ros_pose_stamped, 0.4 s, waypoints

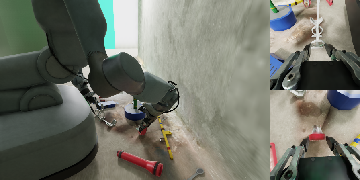R 304 -181 41, -12 41 -90, 97 26 -1, 55. L 138 167 40, 20 -74 -64, -97 -26 0, 44. Camera -104 -749 558, 49 79 -36, 85 -52 0
right_pose: {position: {x: 0.3045, y: -0.1808, z: 0.0408}, orientation: {x: -0.595, y: -0.773, z: -0.130, w: 0.175}}
right_gripper: {position: 0.0547}
left_pose: {position: {x: 0.1379, y: 0.1675, z: 0.0397}, orientation: {x: 0.720, y: -0.551, z: 0.335, w: 0.257}}
left_gripper: {position: 0.0437}

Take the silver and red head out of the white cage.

right_pose: {position: {x: 0.3042, y: -0.1803, z: 0.0372}, orientation: {x: -0.595, y: -0.774, z: -0.130, w: 0.176}}
right_gripper: {position: 0.0141}
left_pose: {position: {x: 0.1377, y: 0.1674, z: 0.0397}, orientation: {x: 0.720, y: -0.551, z: 0.335, w: 0.257}}
left_gripper: {position: 0.0000}
